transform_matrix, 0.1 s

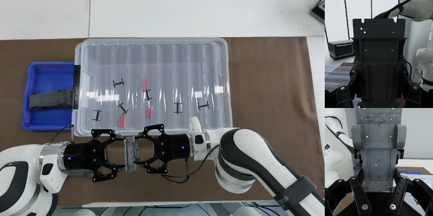R 394 98 328, -7 100 0, 100 7 0, 68. L 394 103 359, 7 -100 0, -100 -7 0, 67. Camera 444 8 858, 14 0 -99, -1 -100 0
right matrix: 0.000 0.998 -0.067 0.394 0.000 0.067 0.998 0.098 1.000 0.000 0.000 0.328; gripper: 0.068
left matrix: 0.003 -0.997 0.074 0.394 0.001 -0.074 -0.997 0.103 1.000 0.003 0.001 0.359; gripper: 0.067

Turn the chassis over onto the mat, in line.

right matrix: -0.001 0.997 -0.071 0.391 -0.001 0.071 0.997 0.099 1.000 0.001 0.001 0.328; gripper: 0.028
left matrix: 0.002 -0.997 0.075 0.393 0.001 -0.075 -0.997 0.103 1.000 0.002 0.001 0.359; gripper: 0.088
